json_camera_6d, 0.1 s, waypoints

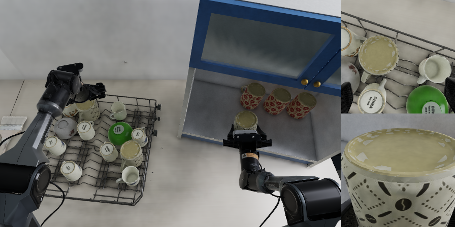R 281 55 825, 14 -69 71, 97 -2 -22, 81. L -307 -61 795, -12 10 99, 97 -22 13, 99. Camera 871, 4 -52 -85
{"right": {"position": [0.281, 0.055, 0.825], "rotation": [-0.171, -0.721, -0.672, 0.975, -0.025, -0.222], "gripper": 0.081}, "left": {"position": [-0.307, -0.061, 0.795], "rotation": [-0.231, -0.970, 0.072, 0.966, -0.220, 0.135], "gripper": 0.099}}

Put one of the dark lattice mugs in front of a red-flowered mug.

{"right": {"position": [0.338, 0.047, 0.817], "rotation": [-0.081, -0.694, -0.716, 0.960, 0.138, -0.242], "gripper": 0.064}, "left": {"position": [-0.348, -0.051, 0.829], "rotation": [-0.185, -0.970, 0.158, 0.977, -0.163, 0.139], "gripper": 0.099}}
